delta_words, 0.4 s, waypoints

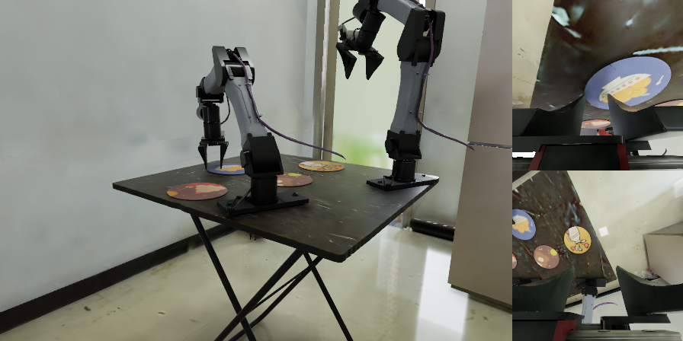R 346 -28 1307, -23 86 45, 90 1 44, 87. L -139 274 1215, 5 100 -2, 100 -5 2, 46. Camera 289, 0 23 97, 100 -1 0

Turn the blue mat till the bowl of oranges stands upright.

R right 0 L down 29 near 14 tipnear 5 ccw 11 close 3
